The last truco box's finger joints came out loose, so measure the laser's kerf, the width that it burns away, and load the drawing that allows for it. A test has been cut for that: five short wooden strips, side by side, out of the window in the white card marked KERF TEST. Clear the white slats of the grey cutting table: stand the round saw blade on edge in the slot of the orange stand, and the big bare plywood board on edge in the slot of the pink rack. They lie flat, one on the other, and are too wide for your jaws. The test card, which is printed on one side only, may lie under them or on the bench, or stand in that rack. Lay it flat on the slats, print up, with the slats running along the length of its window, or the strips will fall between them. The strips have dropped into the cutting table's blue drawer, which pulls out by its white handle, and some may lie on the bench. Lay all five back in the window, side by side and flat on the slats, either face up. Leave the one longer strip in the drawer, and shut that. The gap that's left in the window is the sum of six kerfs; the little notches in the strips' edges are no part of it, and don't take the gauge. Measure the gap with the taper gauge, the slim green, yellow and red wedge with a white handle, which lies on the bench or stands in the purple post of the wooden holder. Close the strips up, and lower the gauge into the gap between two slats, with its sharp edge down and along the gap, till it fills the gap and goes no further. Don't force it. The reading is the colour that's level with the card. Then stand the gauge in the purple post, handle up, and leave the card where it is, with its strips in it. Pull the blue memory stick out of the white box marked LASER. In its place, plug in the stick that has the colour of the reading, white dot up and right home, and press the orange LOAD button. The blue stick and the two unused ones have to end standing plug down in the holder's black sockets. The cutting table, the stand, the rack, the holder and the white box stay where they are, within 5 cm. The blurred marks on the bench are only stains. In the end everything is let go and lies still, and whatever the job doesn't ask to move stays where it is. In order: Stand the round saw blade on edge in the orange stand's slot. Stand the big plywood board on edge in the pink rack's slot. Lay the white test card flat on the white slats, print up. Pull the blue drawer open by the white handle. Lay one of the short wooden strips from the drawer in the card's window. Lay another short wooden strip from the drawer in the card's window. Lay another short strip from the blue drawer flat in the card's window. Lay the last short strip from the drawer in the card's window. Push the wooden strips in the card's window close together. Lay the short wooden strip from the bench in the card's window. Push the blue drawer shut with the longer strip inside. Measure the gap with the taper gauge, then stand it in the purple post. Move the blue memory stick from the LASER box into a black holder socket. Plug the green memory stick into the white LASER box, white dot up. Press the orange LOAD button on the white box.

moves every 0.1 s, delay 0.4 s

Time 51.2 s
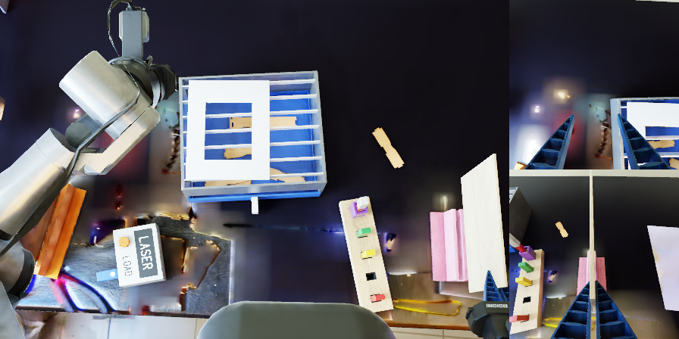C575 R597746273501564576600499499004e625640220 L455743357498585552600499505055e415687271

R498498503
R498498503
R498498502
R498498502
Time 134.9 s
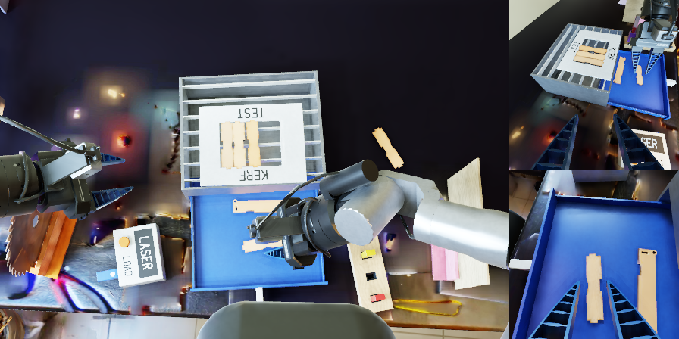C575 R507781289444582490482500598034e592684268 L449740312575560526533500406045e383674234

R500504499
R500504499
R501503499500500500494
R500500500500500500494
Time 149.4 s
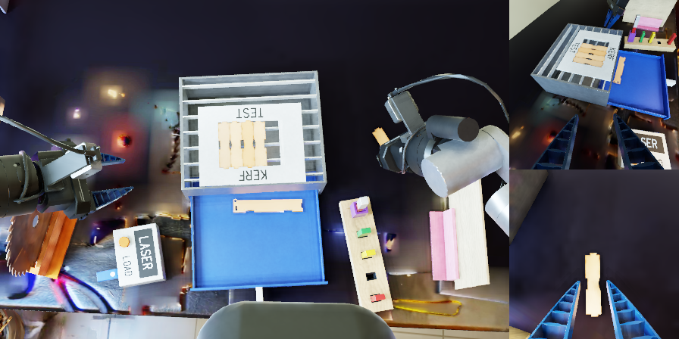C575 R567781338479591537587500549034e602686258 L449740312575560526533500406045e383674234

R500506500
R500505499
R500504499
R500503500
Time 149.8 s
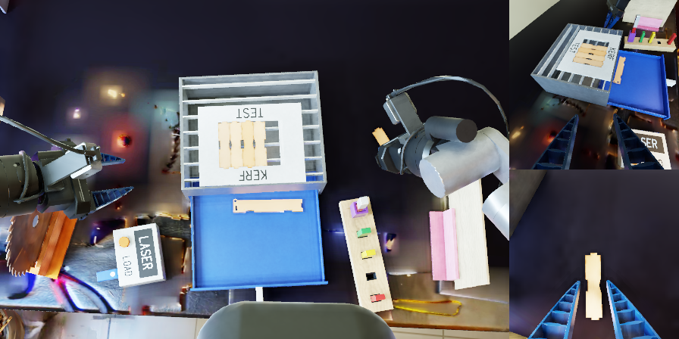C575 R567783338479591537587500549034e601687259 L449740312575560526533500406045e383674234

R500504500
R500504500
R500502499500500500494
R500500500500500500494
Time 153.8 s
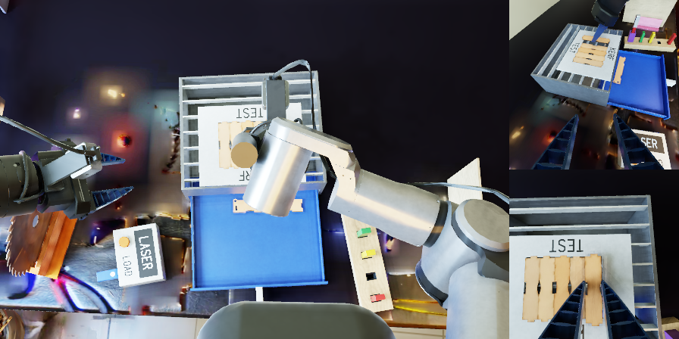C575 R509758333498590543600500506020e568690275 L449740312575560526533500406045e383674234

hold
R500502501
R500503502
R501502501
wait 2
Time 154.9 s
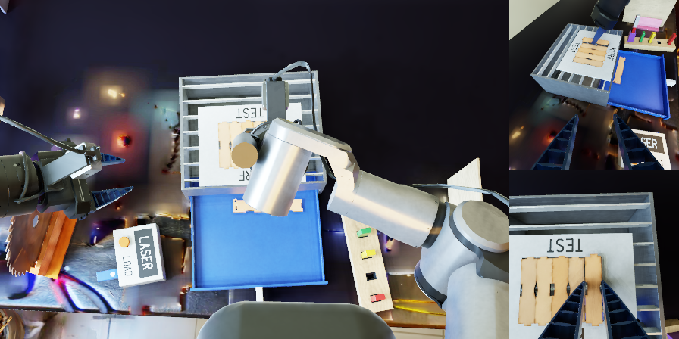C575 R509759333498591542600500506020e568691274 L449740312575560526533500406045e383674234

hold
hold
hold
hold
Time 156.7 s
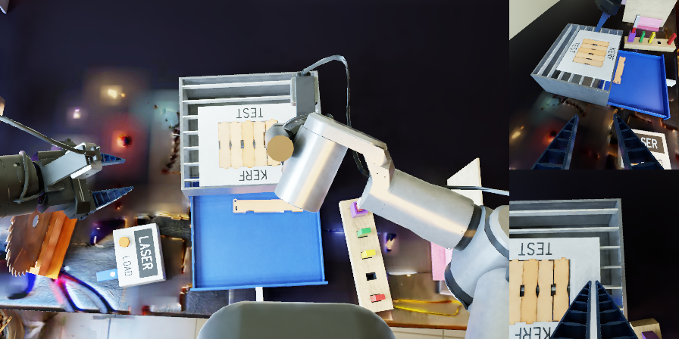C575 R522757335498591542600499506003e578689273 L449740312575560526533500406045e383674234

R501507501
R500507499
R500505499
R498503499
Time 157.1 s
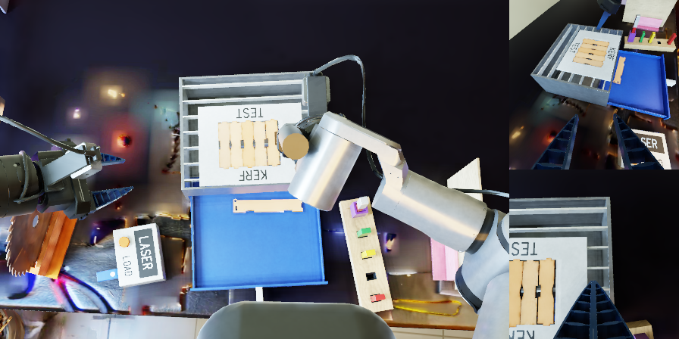C575 R526758335498591542600500506000e581689271 L449740312575560526533500406045e383674234

R496501500
R495501499
R496500500
R496500500
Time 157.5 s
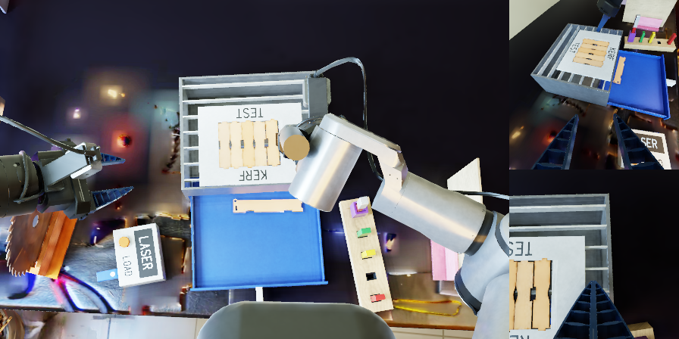C575 R526760335498591542600499506000e581690271 L449740312575560526533500406045e383674234

R495500500
R497500500
hold
hold
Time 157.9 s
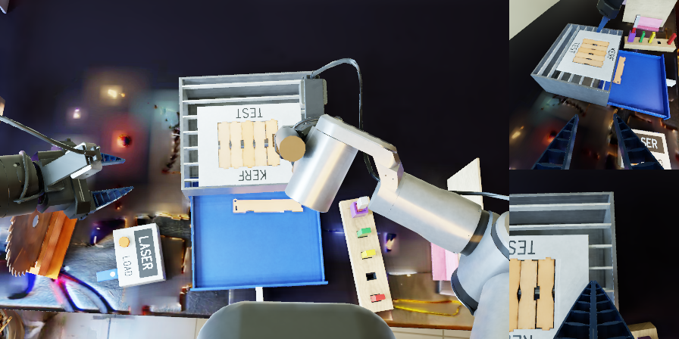C575 R524761335498591542600500506000e580690271 L449740312575560526533500406045e383674234

hold
R499490493499501500500
R499480485498500500500
R495483476498499500540
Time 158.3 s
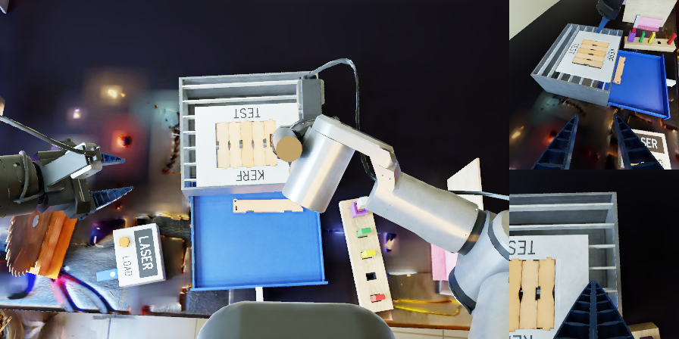C575 R523761335498591542600500506000e579690271 L449740312575560526533500406045e383674234

R493493470497500500540
R491500466496500500528
R491502465496500500508
R489502463496499500500
R489501464496499500500
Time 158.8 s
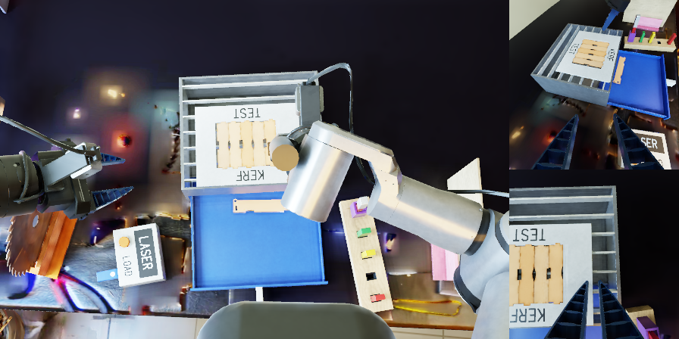C575 R522755327498592539600499505022e580689271 L449740312575560526533500406045e383674234

R490502464496499500500
R490504464496500500500
R490505464495500500500e496500502
R490507464495499500500e496498504
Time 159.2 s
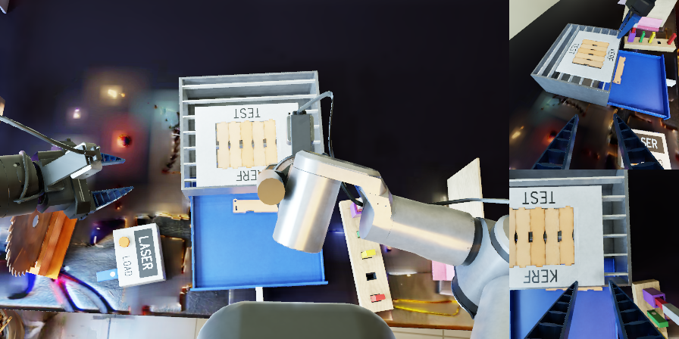C575 R518756313499594534600499505040e580692270 L449740312575560526533500406045e383674234

R491507467497498499500
R491508467497499500500
R490512466496499500500
R492515466496500500500e492501502
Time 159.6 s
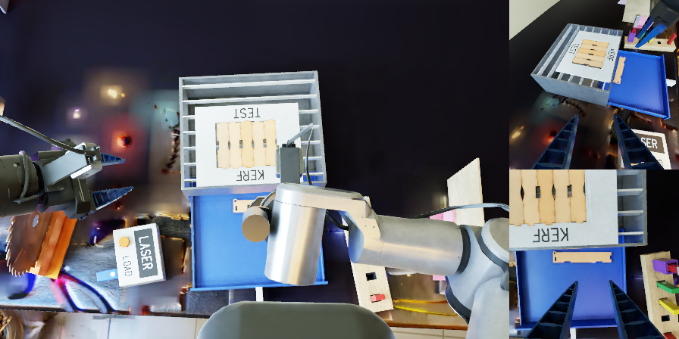C575 R514757299499596528600500505040e578694269 L449740312575560526533500406045e383674234

R492516466496500500500e492499504
R493516470497498499500
R491519470496499500500
R491520469495500500500
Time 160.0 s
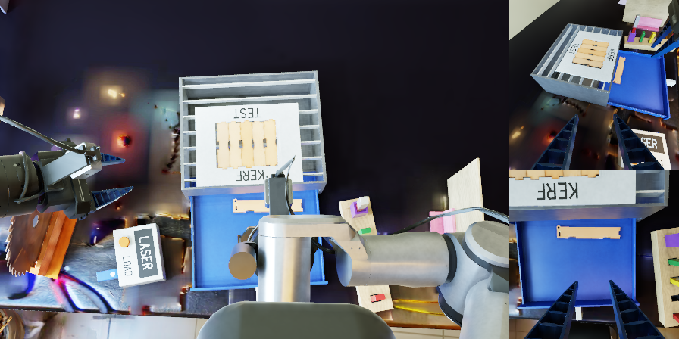C575 R510761286499597524600500505040e575696268 L449740312575560526533500406045e383674234

R493519472496500500500e490504499
R494517477497499500500e491500503
R497514484
R496511488499500499500
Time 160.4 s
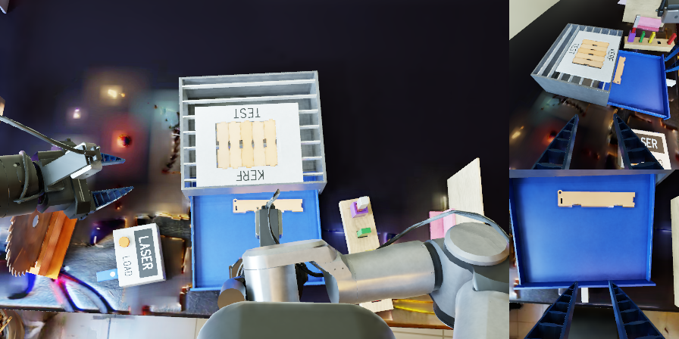C575 R507768274499598519600500506040e571698268 L449740312575560526533500406045e383674234

R497509488498500500500
R498505493e497497504
R499506496e497495506
R500507501
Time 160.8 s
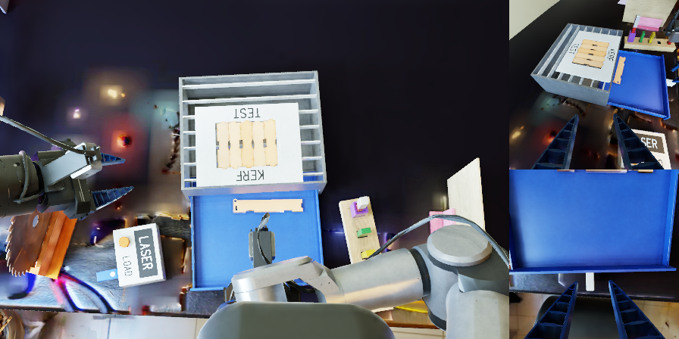C575 R505774266499599516600500506040e568699267 L449740312575560526533500406045e383674234

R500507500
R499506500
R499507499
R500507498
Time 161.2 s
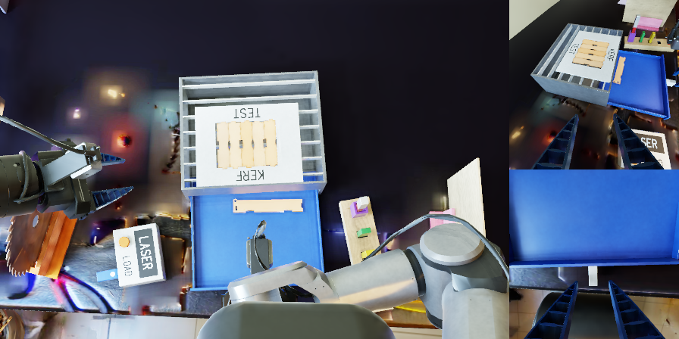C575 R504777263499599514600500506040e567699268 L449740312575560526533500406045e383674234

R500506498e498498503
R500503498e497497503
hold
hold
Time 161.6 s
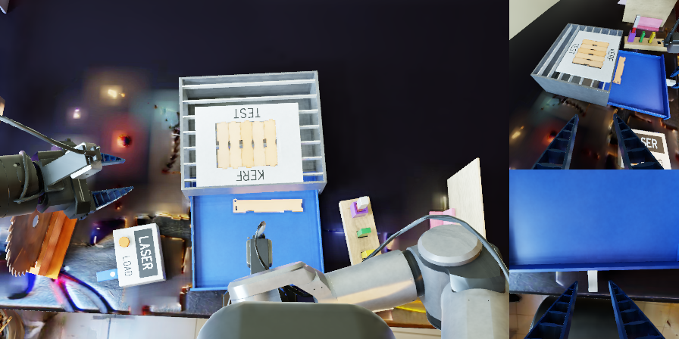C575 R504780263499599514600500506040e567700267 L449740312575560526533500406045e383674234

hold
R499500506
R498500512
R498500522502501500500
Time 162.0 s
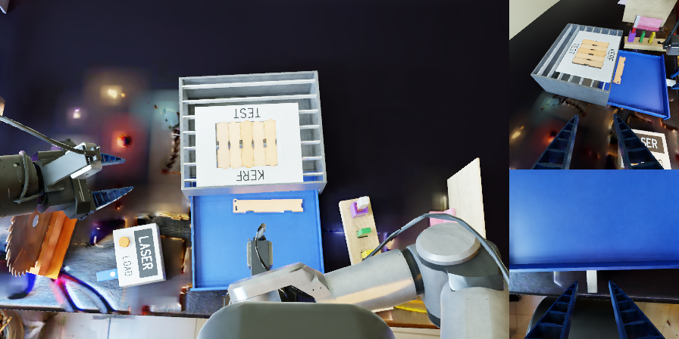C575 R504781263499599514600500506040e566699268 L449740312575560526533500406045e383674234

R498500527505501500500
R498500533508501500500
R498500538511500501500
R498500528509500501500
R499500527509500500500
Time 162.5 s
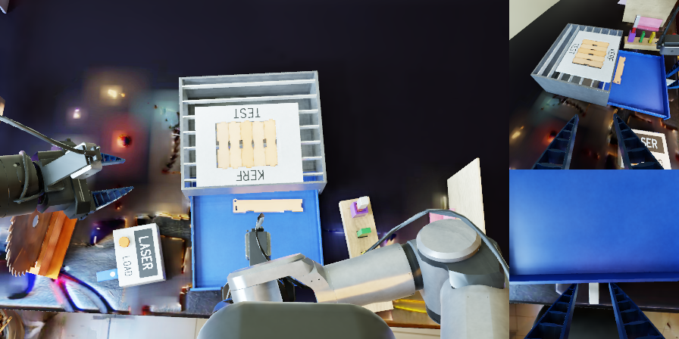C575 R504781268499599515600500506040e566698269 L449740312575560526533500406045e383674234

R499501534511500500500
R499500528508500501500
R499500527508500501500
R499500531510500500500
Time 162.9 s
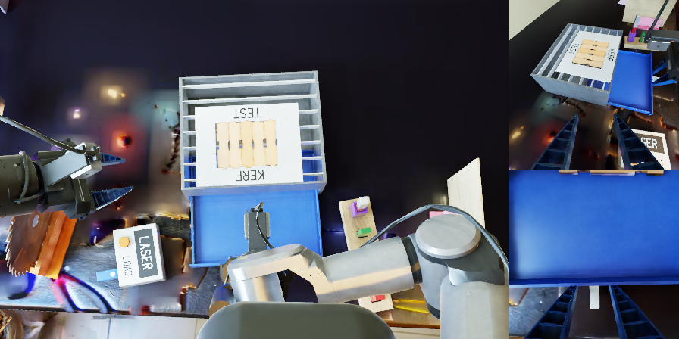C575 R503781280498596528600500506040e566697270 L449740312575560526533500406045e383674234

R499500528509501500500
R498500521506500500500
R499500519504500500500
R499500518504500500500e500503498
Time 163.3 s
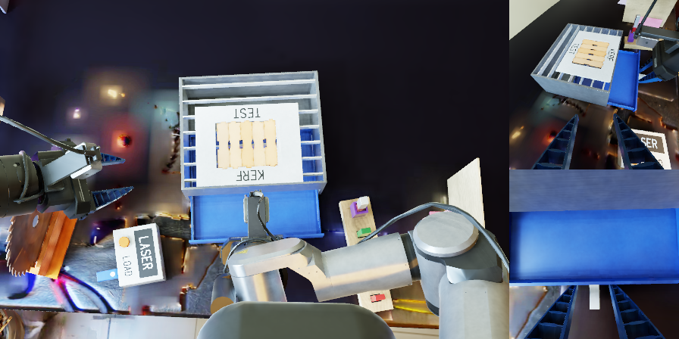C575 R502781292497592540600500506040e565696271 L449740312575560526533500406045e383674234

R499500515504500501500e501503497
R499500508
R500500507
R501500508
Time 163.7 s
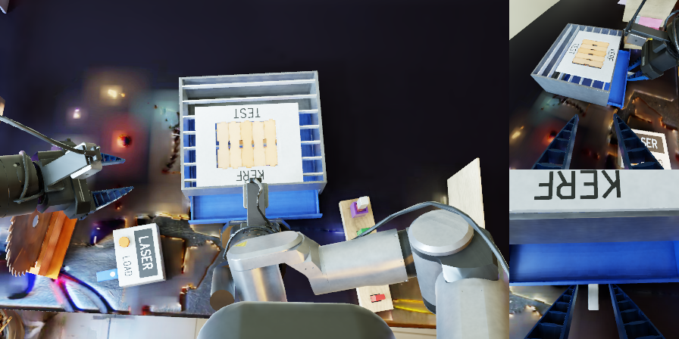C575 R502781301498588548600499506040e564695272 L449740312575560526533500406045e383674234

R501499509
R501499509
R501499510
R500499510
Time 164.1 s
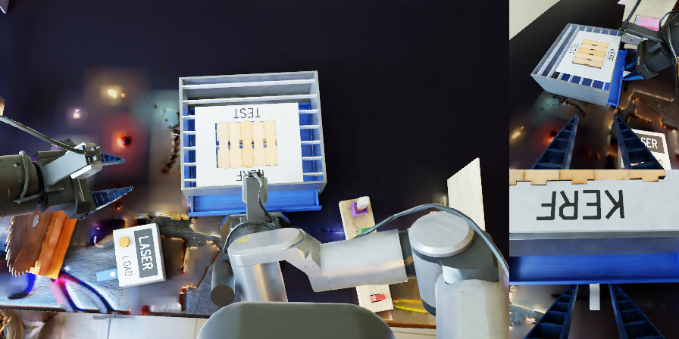C575 R501782304497587549600500507040e564696271 L449740312575560526533500406045e383674234

R500499507
R500499504
R500499502
R500499502
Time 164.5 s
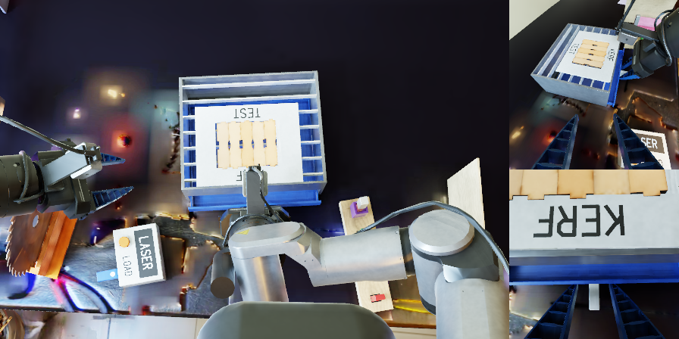C575 R501782306497587549600500506040e564695272 L449740312575560526533500406045e383674234

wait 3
R500499502
R500499503
R500500504
R500500504
R500500503
R500500503
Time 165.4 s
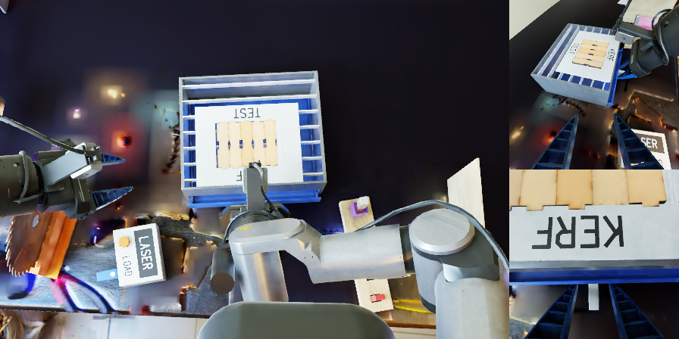C575 R501781308497587550600500506040e563695272 L449740312575560526533500406045e383674234

R500500503
R500500503
R500500503
R500500503
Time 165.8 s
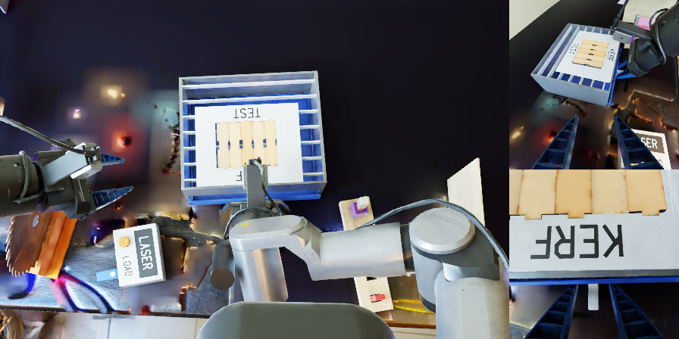C575 R501781309497587550600500506040e563695272 L449740312575560526533500406045e383674234

R500500503
R499499504
R499499504
R500500500
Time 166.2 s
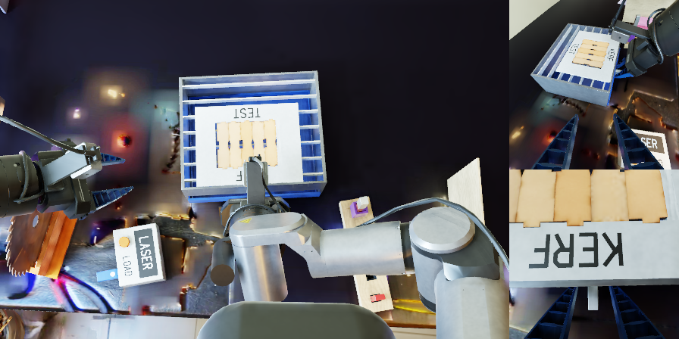C575 R501781310497587550600500506040e563695272 L449740312575560526533500406045e383674234

hold
hold
hold
hold
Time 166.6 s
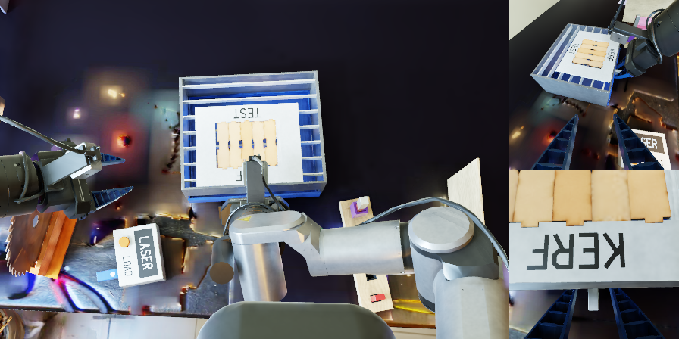C575 R501782310497587549600500506040e563694273 L449740312575560526533500406045e383674234

R501490491
R502479482
R511468484496499500500
R521462492494498500500
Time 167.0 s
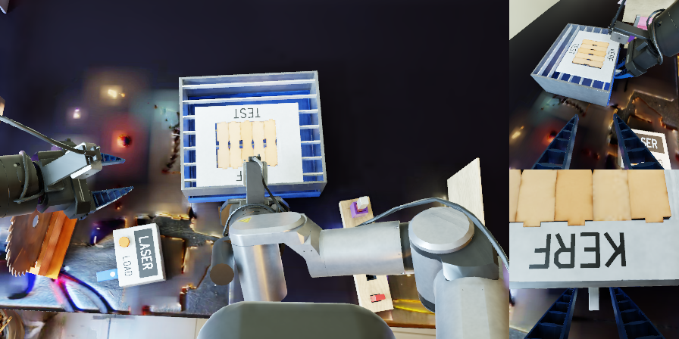C575 R501782310497587549600500506040e563694273 L449740312575560526533500406045e383674234

R529456502495498499500
R531456501494497499500
R536458503494497500500
R540462503494497500500
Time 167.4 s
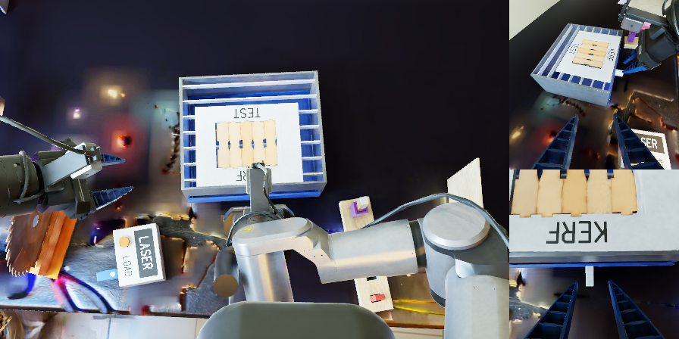C575 R504772305497588547600500507040e568691274 L449740312575560526533500406045e383674234

R539474503495498500500
R536484503496498499500e534482487
R535490500495498499500e530486485
R534495499494499500500
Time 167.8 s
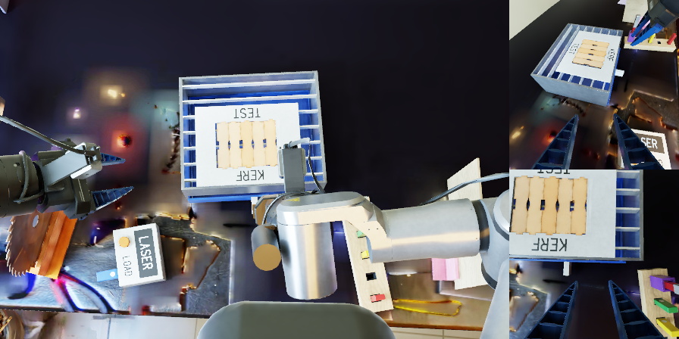C575 R518756304496592538599499512040e584678276 L449740312575560526533500406045e383674234

R532499500495499499500
R527501500496499499500
R522501499496500500500
R516501499
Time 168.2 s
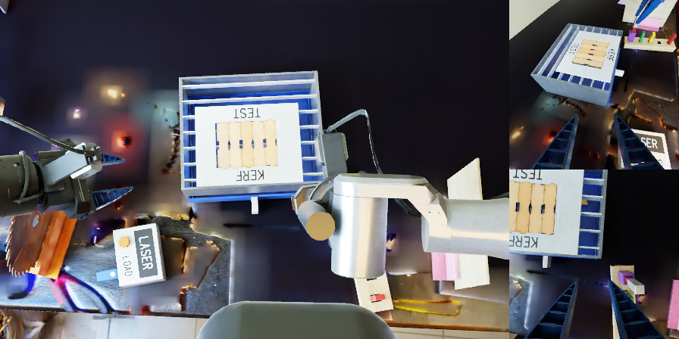C575 R533749305495595532599499516040e597669271 L449740312575560526533500406045e383674234

R512503499498500500500
R510505498
R509505498498500500500
R507505497
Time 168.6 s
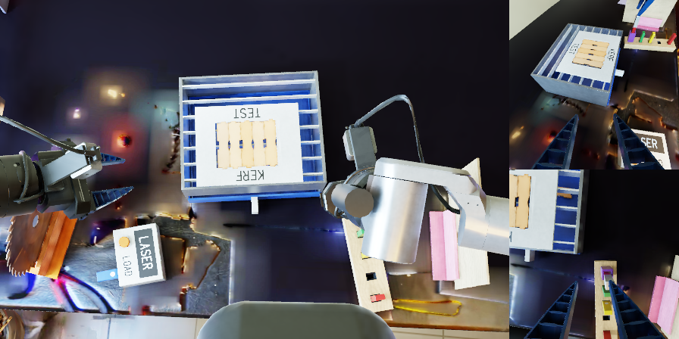C575 R543749306496596527598499517040e604665266 L449740312575560526533500406045e383674234

R507505497498500500500
R507505497
R507505497497500499500
R506505496
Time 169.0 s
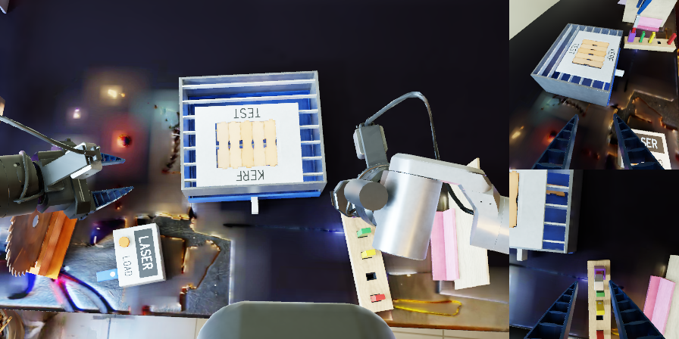C575 R547750306496596526598500518040e607664264 L449740312575560526533500406045e383674234

R504503497
R501502498
R500502497
R500502497
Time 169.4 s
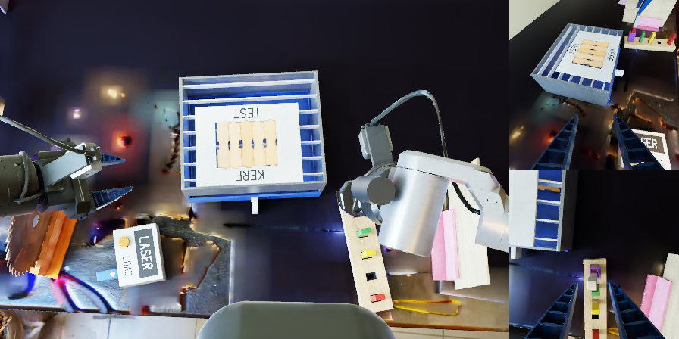C575 R549751306496597524598499518040e608663263 L449740312575560526533500406045e383674234

R500502496
R499502496
R500502497
R500502497
R500502497
R500502496
R500502496
R500501498
R500501498
R500501498
R500501498
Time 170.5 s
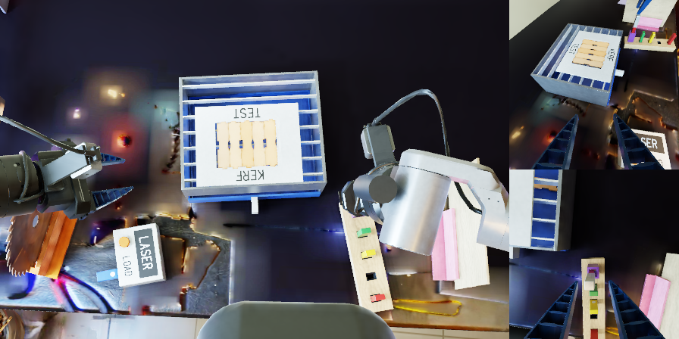C575 R550751306496597524598499518040e608663263 L449740312575560526533500406045e383674234

R500501498
R500501498
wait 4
R499506499
R499510499
R499510499
R499508499
R499507500
R499507499
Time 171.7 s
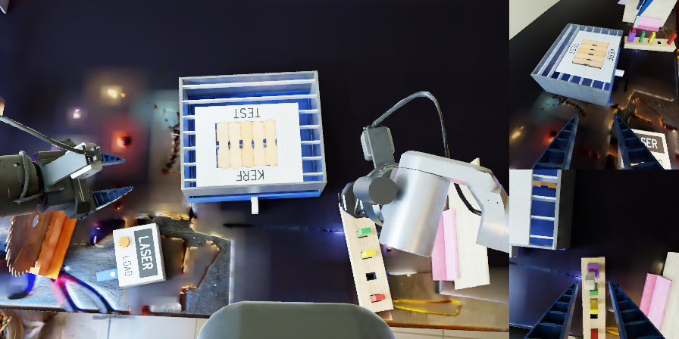C575 R550753305496597523598499518040e608664263 L449740312575560526533500406045e383674234

R499506500
R499506500
R499506500
R499506500
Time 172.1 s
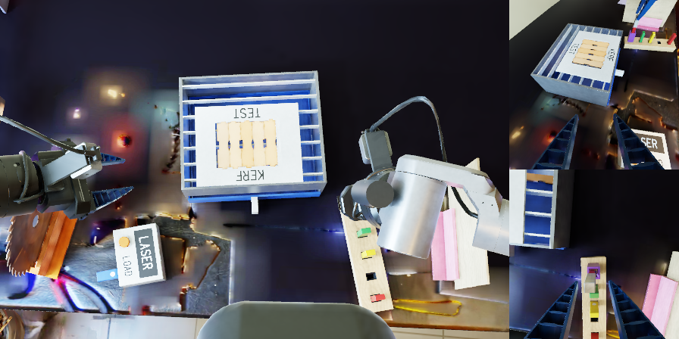C575 R550756305496597523598499518040e607666263 L449740312575560526533500406045e383674234

R499503500500500500461
R499501501500500500461
R499500501500500500475
R499500501500500500488
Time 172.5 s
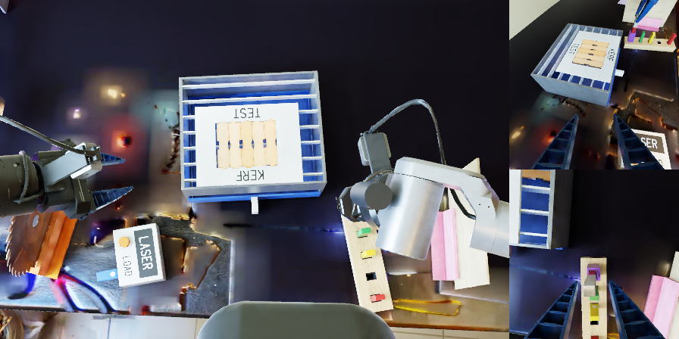C575 R550758305496597523598499518040e607667263 L449740312575560526533500406045e383674234

R499500501500500500488
R499500501500499500488
hold
hold
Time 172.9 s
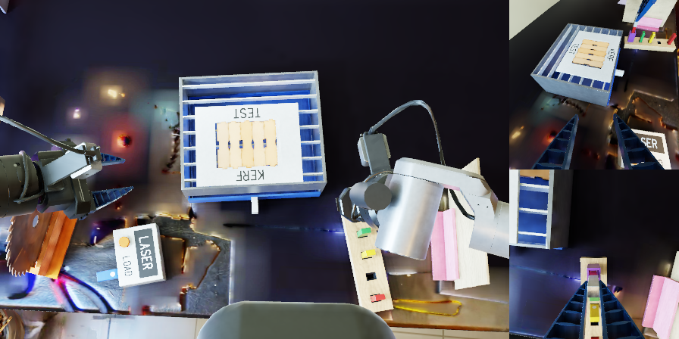C575 R550759305496597523598499518014e607667263 L449740312575560526533500406045e383674234

hold
hold
R499487501
R499473501
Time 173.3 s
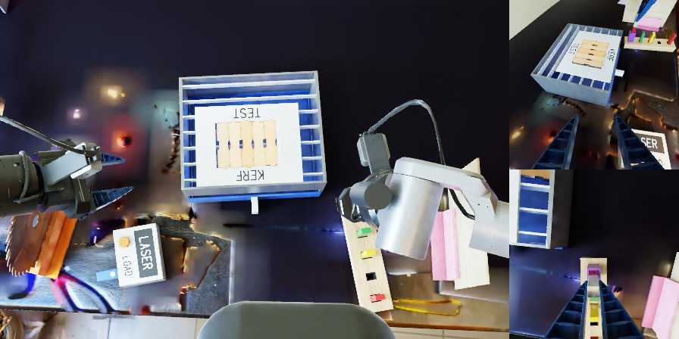C575 R550759305496597523598499519014e607667263 L449740312575560526533500406045e383674234

R500464503
R500463504
R496463505
R493464506
R481472510502501501490
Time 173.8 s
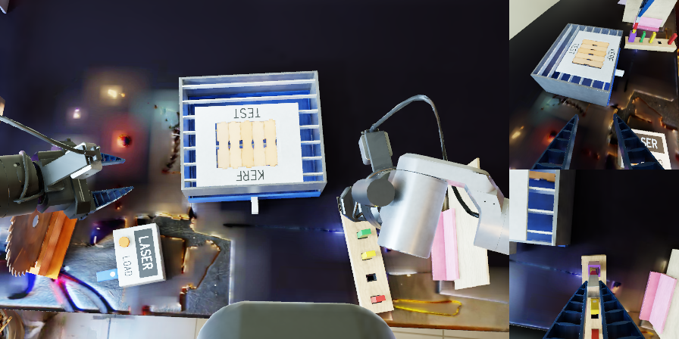C575 R550753304496598522598500519014e608664263 L449740312575560526533500406045e383674234

R471480514502502500490
R465485513501501500490
R464486514501501501490
R464487514
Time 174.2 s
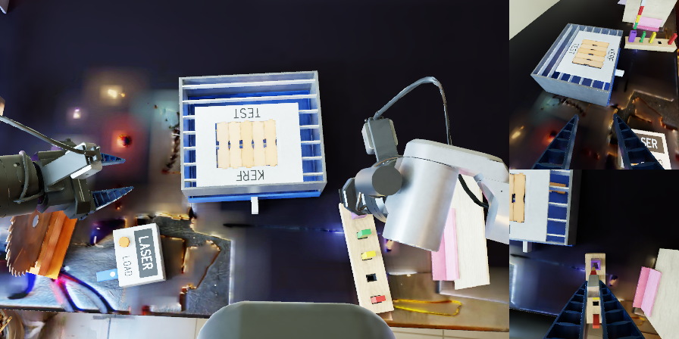C575 R548740304496597522598500518014e607658265 L449740312575560526533500406045e383674234

R465487513501501500490
R465489512501502500490
R464490513e466506517
R464492512500501500490e466505515
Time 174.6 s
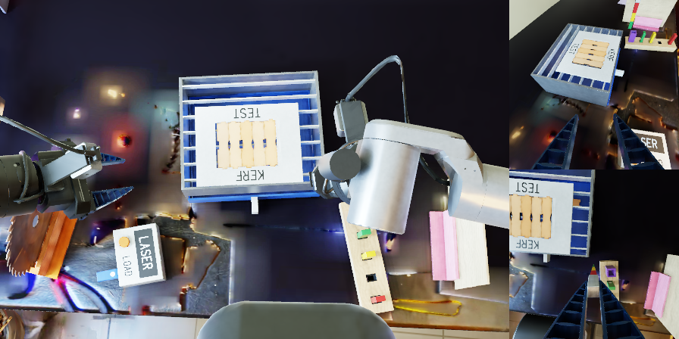C575 R535734309497597522599500515014e598658273 L449740312575560526533500406045e383674234

R463493512500502501490
R463494512
R465496512501501500490
R465498512501502499490
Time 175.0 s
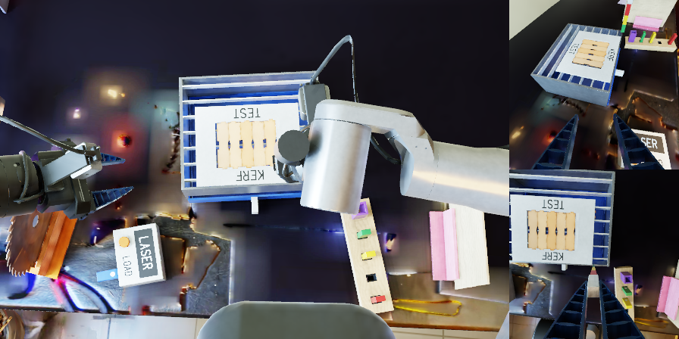C575 R522731314498597523599499513014e585660281 L449740312575560526533500406045e383674234

R465498512
R465498511500502500490
R467498511
R471498509
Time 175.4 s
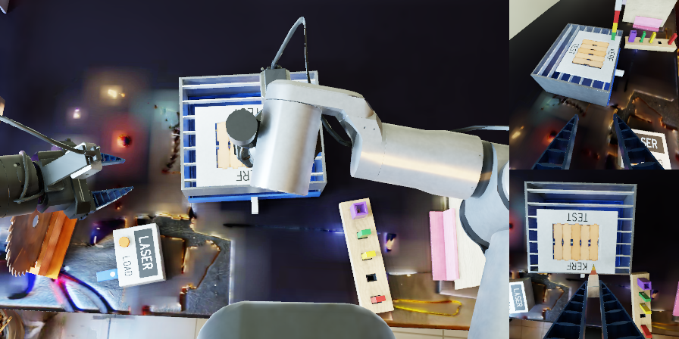C575 R508730319498597523599500510014e571660285 L449740312575560526533500406045e383674234

R475498508501501500490
R480498507
R484499505
R490499503
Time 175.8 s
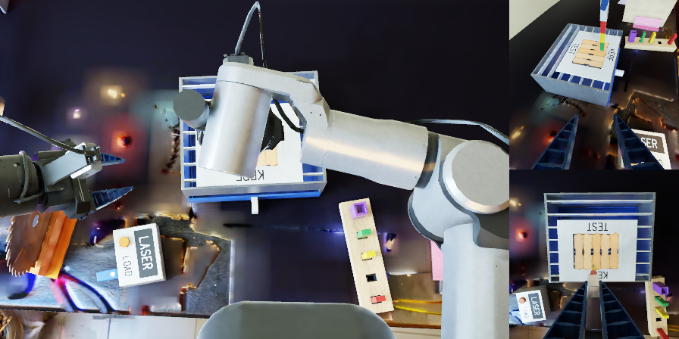C575 R495730323499597522600500508014e557660287 L449740312575560526533500406045e383674234

R493502502500501500490
R494504502
R494504502
R494504502
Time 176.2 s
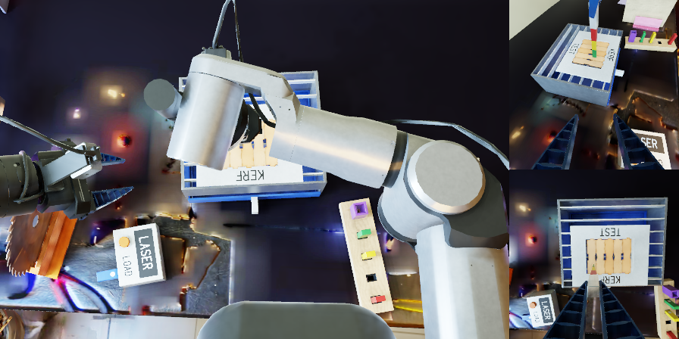C575 R488730326499597523600500507014e548660287 L449740312575560526533500406045e383674234

R495504502
R495504501
R495504501
R497502500e496495500
